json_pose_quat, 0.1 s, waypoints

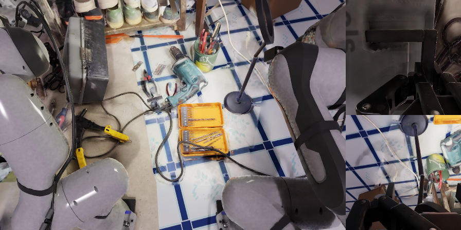R 352 -291 416, 51 0 -86, -1 100 0, 89. L 598 520 127, 11 -50 -86, -17 84 -51, 19. Camera -99 2 919, 49 1 -87, 1 -100 -1
{"right": {"position": [0.352, -0.291, 0.416], "rotation": [0.266, -0.003, 0.964, 0.001], "gripper": 0.089}, "left": {"position": [0.598, 0.520, 0.127], "rotation": [0.029, -0.099, 0.959, -0.264], "gripper": 0.019}}

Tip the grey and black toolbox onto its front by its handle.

{"left": {"position": [0.604, 0.467, 0.105], "rotation": [0.026, -0.107, 0.958, -0.263], "gripper": 0.000}}
